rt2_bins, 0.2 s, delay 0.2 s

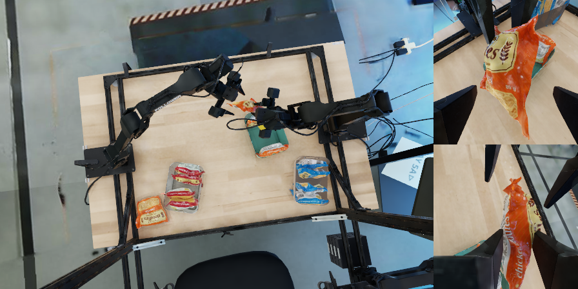R 77 -112 253, 48 54 -69, 88 -29 38, 26. L 109 -50 249, -36 -62 -70, -79 60 -12, 79. Camera -209 74 1448, 15 -2 -99, -15 -99 0

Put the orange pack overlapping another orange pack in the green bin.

0 126 126 130 128 128 128 255 129 129 129 128 128 128 0
